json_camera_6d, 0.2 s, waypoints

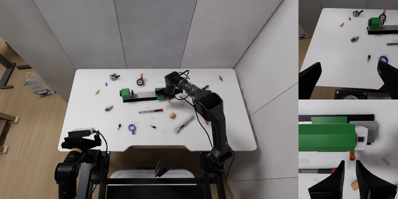R 118 -12 1069, -1 45 89, 100 -7 5, 20. L -290 159 780, -4 -39 92, 100 -7 2, 100. Camera 1012, 0 -46 -89
{"right": {"position": [0.118, -0.012, 1.069], "rotation": [-0.088, -0.891, 0.446, 0.996, -0.072, 0.051], "gripper": 0.020}, "left": {"position": [-0.290, 0.159, 0.780], "rotation": [-0.056, -0.917, -0.396, 0.997, -0.069, 0.019], "gripper": 0.100}}

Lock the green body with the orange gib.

{"right": {"position": [0.099, -0.023, 1.048], "rotation": [-0.078, -0.950, 0.304, 0.997, -0.073, 0.029], "gripper": 0.023}, "left": {"position": [-0.290, 0.159, 0.780], "rotation": [-0.056, -0.917, -0.396, 0.997, -0.069, 0.018], "gripper": 0.100}}
